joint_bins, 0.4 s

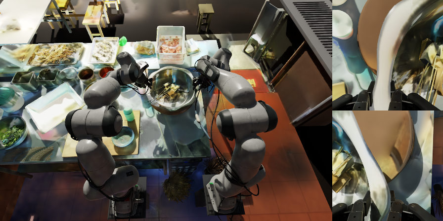R joints 22 18 -21 -103 30 117 -9, 624 -187 255, -1 34 -94, -6 -94 -34, 35. L joints 17 21 -27 -104 -13 129 3, 648 156 246, 7 -34 -94, -7 -94 33, 30. Camera -122 49 1249, 50 -1 -87, -3 -100 0

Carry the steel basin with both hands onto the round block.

115 170 130 188 136 108 130 0 113 170 137 189 142 108 120 0
